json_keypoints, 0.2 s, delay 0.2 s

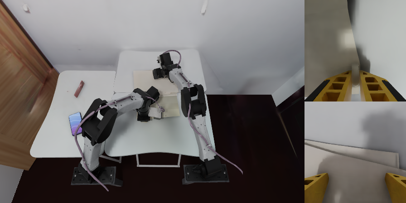R 621 -91 26, 59 15 -80, 25 -97 0, 82. L 302 26 14, 3 1 -100, -100 4 -3, 8. Camera -85 -29 893, 49 1 -87, -2 -100 -2
{"right": {"points": [550.9, -109.6, 121.2, 608.3, -41.9, 25.6, 633.9, -141.0, 25.6]}, "left": {"points": [298.9, 25.4, 134.1, 288.3, 26.7, 13.8, 316.4, 25.5, 14.6]}}

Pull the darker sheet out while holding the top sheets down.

{"right": {"points": [549.4, -110.4, 112.0, 604.3, -44.3, 14.0, 630.4, -142.5, 15.1]}, "left": {"points": [222.3, 29.6, 143.9, 213.4, 29.4, 23.8, 233.4, 29.0, 24.0]}}
